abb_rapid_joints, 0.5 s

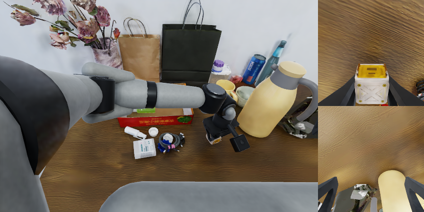R joints -45 138 -41 -140 -21 -55 -41, 250 -341 264, 0 0 -100, 50 87 0, 89. L joints -56 5 -80 -93 -32 13 -78, 391 -153 56, 0 -1 -100, -37 93 -1, 36. Torso joints 529. Base. Camera 62 58 554, 70 0 -71, 0 -100 1
T_ROB_R: MoveAbsJ [-44.9,137.8,-41.2,-140.3,-20.5,-54.9,-41.2], vmax, fine, tool0;
T_ROB_R: g_MoveTo 89.3;
T_ROB_L: MoveAbsJ [-56.5,5.0,-80.3,-92.6,-32.1,13.5,-78.0], vmax, fine, tool0;
T_ROB_L: g_MoveTo 36.4;
Set_torso [529.0];
Set_base [0.0,0.0,0.0];

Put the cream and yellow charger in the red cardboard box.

T_ROB_L: MoveAbsJ [-59.8,6.7,-78.2,-96.2,-30.1,14.3,-80.4], vmax, fine, tool0;
T_ROB_L: g_MoveTo 0.0;
